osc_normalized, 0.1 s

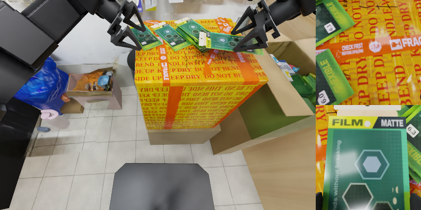R 605 -223 77, 13 57 -81, 98 -18 2, 83. L 625 87 71, -5 -70 -71, -100 7 0, 99. Base. Camera 219 26 327, 50 0 -87, 1 -100 0

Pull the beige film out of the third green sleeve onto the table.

[-0.007, -0.023, -0.001, -0.005, -0.002, 0.000, -0.54, -0.016, -0.095, 0.003, -0.013, 0.000, -0.035, -0.99, 0.000, 0.000, 0.000]
